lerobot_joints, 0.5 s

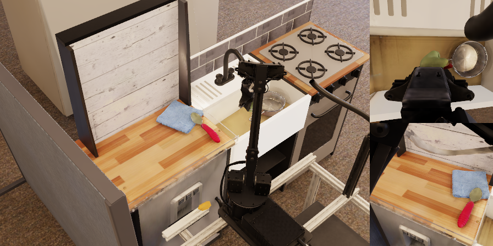R joints -46 33 8 1 34 -48, 284 -292 140, 20 -17 -97, 2 -98 17, 23. Camera -443 537 1134, 56 -44 -71, -62 -79 0
{"j1.pos": -45.9, "j2.pos": 33.1, "j3.pos": 8.3, "j4.pos": 1.1, "j5.pos": 34.3, "j6.pos": -48.2, "grip.pos": 45}

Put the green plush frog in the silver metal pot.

{"j1.pos": -53.2, "j2.pos": 46.2, "j3.pos": -11.9, "j4.pos": 0.2, "j5.pos": 40.4, "j6.pos": -45.5, "grip.pos": 0}
